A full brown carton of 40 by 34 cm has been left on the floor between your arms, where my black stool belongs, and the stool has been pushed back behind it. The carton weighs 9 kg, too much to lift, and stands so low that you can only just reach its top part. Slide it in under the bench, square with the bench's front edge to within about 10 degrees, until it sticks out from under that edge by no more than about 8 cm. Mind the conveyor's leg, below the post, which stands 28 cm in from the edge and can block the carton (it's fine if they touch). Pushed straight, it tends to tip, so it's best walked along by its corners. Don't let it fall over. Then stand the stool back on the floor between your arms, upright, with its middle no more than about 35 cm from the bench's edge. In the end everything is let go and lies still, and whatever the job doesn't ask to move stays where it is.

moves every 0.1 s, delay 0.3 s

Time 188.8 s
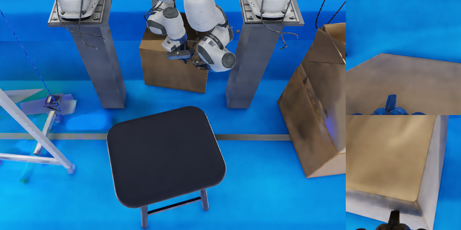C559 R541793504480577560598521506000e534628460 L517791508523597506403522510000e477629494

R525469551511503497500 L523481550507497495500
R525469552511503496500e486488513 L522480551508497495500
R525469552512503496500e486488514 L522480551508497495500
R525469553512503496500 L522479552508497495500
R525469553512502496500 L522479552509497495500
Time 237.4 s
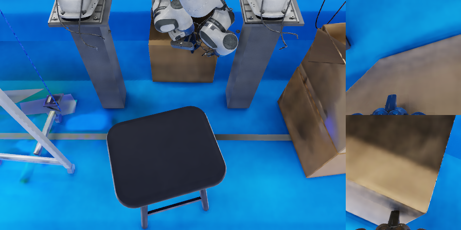C559 R558788524495580560593482532000e527627473 L527788524524597510409518537000e478627507

R506466562519499501500 L516476555514499490500
R500500500500500500500 L500500500500500500500
R500500500500500500500 L500500500
R498505497 L497504497
R498504497 L498503498
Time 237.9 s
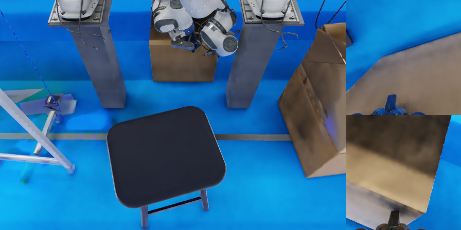C559 R559787526496577564593479531000e527627473 L528787525526596512409520537000e478627506

R498504497 L499503498
R499504499 L499502498
R499503500 L500502498
R499503500 L500502498
R499503500 L500502498
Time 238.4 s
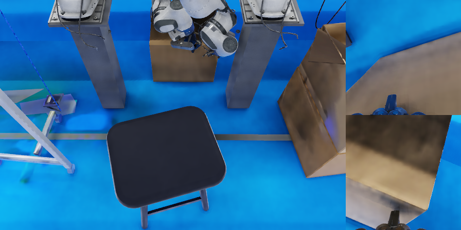C559 R558787525496577564593479531000e527627473 L527787525525596512409519537000e478627505

R500503501 L500502498
R501502501
R502502502
R501501501
hold
